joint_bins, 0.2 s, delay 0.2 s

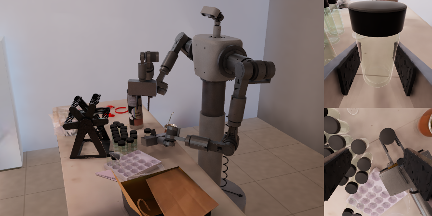R joints -49 114 -143 94 28 -138 10, 425 -87 243, -1 -7 -100, -90 44 -2, 62. L joints -93 -94 132 -87 -64 46 70, 393 -84 53, 8 -96 -28, -100 -9 1, 37. Camera 939 1680 916, -32 -88 -34, -94 34 0

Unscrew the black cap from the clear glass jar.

104 128 130 134 98 137 128 163 128 128 128 128 128 128 128 75
